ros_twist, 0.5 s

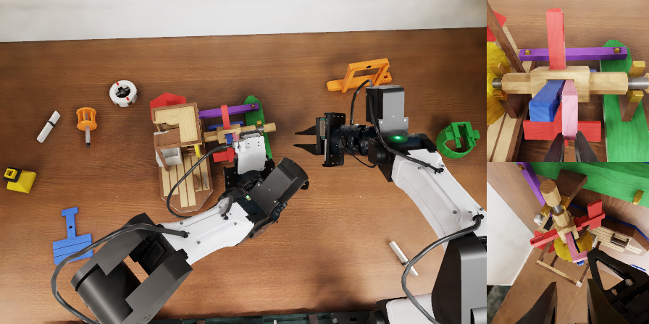R 364 -101 170, 33 76 -56, -89 4 -46, 18. L 360 22 112, 83 20 -51, 18 -98 -8, 8. Camera 19 32 914, 37 -2 -93, -4 -100 0

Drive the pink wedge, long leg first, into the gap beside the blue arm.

right_twist: {linear: {x: 0.000, y: 0.000, z: 0.000}, angular: {x: 0.00, y: 0.00, z: 0.00}}
right_gripper: {position: 0.019}
left_twist: {linear: {x: 0.001, y: 0.004, z: -0.002}, angular: {x: 0.01, y: 0.03, z: 0.00}}
left_gripper: {position: 0.000}
